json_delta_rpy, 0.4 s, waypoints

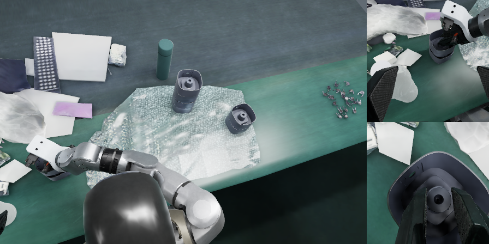R 313 192 88, 44 51 -74, 76 -65 1, 23. L 162 283 272, 76 -29 -58, -35 -94 1, 82. Camera 2 -4 865, 37 -26 -89, -32 -94 14

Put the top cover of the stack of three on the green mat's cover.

{"right": {"position": {"x": -1.0, "y": -0.2, "z": -4.9}, "rotation": {"roll": 0.0, "pitch": 0.4, "yaw": -0.1}, "grip": 0.41}, "left": {"position": {"x": 0.1, "y": 0.1, "z": 0.1}, "rotation": {"roll": 0.1, "pitch": 0.0, "yaw": 0.0}}}
